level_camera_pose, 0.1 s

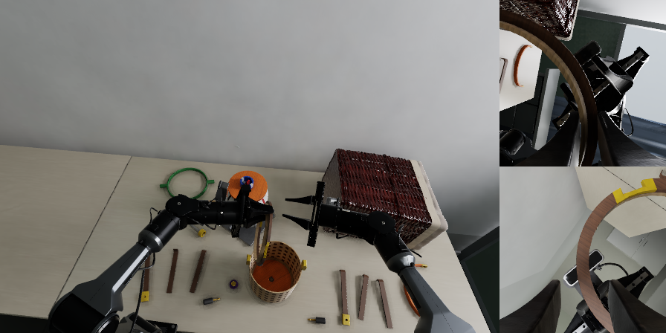R 124 598 380, -92 20 34, -16 59 -79, 35. L 62 579 356, 97 20 16, 16 -96 22, 13. Camera 962, 2 75 66, 100 -3 0
R531649345408520534484559421035 L515645339597520516516404522013

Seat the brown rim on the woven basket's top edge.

R530650345408520534484559421035 L515645339597520516516404522000
